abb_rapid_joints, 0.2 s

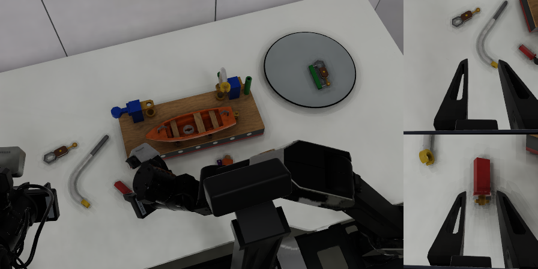R joints 69 129 -85 -1 -12 41, 228 151 30, 46 58 -68, 47 -80 -37, 32. L joints -6 63 -57 38 -6 6, 225 302 185, 69 -17 -71, -24 -97 0, 34. Camera -105 101 902, 43 -13 -89, -28 -96 0
T_ROB_R: MoveAbsJ [69.0,129.3,-84.7,-0.9,-12.5,41.4], vmax, fine, tool0;
T_ROB_R: g_MoveTo 31.7;
T_ROB_L: MoveAbsJ [-6.1,63.4,-56.8,38.3,-6.0,6.2], vmax, fine, tool0;
T_ROB_L: g_MoveTo 33.5;

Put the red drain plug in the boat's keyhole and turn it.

T_ROB_R: MoveAbsJ [68.7,131.1,-85.6,-2.4,-12.8,40.7], vmax, fine, tool0;
T_ROB_R: g_MoveTo 30.3;
T_ROB_L: g_MoveTo 34.0;
